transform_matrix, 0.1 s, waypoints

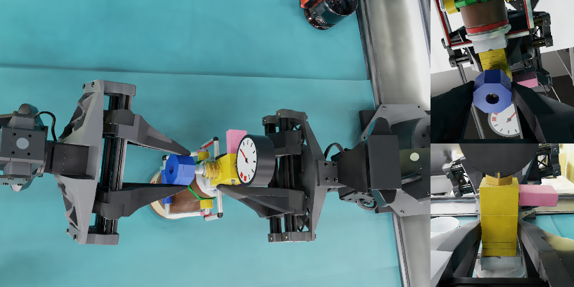R -43 -19 212, 7 99 10, 100 -7 -1, 25. L -38 43 217, -7 -98 -18, 96 -12 24, 29. Camera -114 199 696, 19 -38 -90, -9 -92 37
right matrix: -0.002 0.998 0.070 -0.043 -0.102 -0.070 0.992 -0.019 0.995 -0.005 0.102 0.212; gripper: 0.025
left matrix: 0.255 0.964 -0.074 -0.038 0.156 -0.117 -0.981 0.043 -0.954 0.238 -0.181 0.217; gripper: 0.029

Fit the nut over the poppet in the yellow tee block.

right matrix: -0.004 0.998 0.066 -0.042 -0.098 -0.066 0.993 -0.019 0.995 -0.003 0.098 0.213; gripper: 0.000
left matrix: 0.258 0.963 -0.075 -0.037 0.144 -0.115 -0.983 0.042 -0.955 0.243 -0.169 0.218; gripper: 0.000
